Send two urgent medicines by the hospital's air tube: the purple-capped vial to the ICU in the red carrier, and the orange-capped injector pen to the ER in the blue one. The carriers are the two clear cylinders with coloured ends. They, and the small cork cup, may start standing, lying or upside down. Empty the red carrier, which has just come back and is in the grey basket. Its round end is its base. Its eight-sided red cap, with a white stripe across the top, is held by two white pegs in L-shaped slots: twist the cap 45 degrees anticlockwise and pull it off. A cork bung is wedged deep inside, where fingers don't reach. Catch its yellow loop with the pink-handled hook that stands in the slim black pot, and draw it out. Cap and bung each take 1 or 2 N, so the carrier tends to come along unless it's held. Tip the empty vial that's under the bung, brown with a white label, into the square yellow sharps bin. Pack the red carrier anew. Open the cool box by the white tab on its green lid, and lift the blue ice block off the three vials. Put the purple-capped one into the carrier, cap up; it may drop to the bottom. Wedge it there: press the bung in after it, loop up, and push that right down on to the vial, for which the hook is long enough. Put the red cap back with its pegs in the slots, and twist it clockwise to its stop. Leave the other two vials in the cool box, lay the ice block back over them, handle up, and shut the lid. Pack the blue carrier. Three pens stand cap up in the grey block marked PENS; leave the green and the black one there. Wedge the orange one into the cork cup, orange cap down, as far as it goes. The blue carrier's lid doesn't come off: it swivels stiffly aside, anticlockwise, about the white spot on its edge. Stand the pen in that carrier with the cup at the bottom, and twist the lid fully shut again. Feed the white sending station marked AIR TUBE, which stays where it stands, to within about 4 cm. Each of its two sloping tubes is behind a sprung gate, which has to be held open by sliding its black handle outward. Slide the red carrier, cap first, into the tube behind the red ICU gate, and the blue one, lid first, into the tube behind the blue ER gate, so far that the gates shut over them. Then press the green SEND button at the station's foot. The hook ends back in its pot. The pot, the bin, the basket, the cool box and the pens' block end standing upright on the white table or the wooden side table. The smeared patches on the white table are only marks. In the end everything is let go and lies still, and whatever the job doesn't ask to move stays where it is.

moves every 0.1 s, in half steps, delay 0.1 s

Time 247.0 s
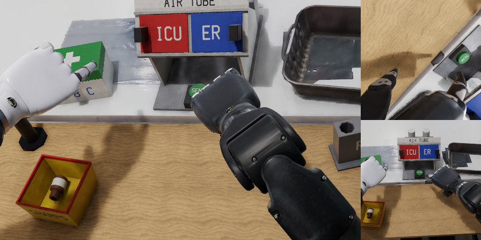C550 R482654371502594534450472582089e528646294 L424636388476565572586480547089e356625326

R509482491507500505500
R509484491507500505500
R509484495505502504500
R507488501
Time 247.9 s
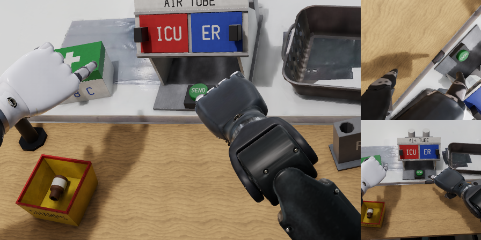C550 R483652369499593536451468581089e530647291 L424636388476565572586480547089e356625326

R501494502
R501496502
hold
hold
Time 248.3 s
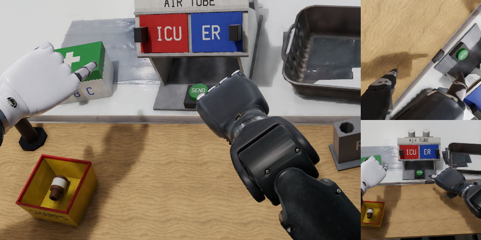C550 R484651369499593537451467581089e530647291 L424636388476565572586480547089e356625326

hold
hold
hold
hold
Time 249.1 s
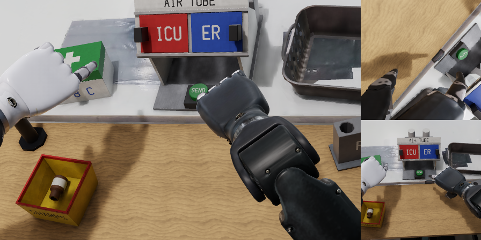C550 R484651369499593537451467581089e530647291 L424636388476565572586480547089e356625326

hold
hold
hold
hold
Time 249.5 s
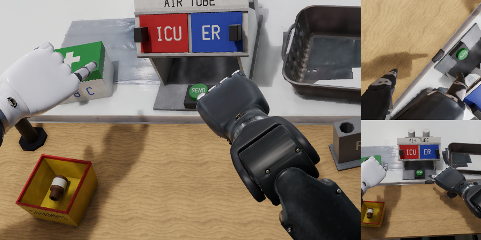C550 R484651369499593537451467581089e530647291 L424636388476565572586480547089e356625326

done
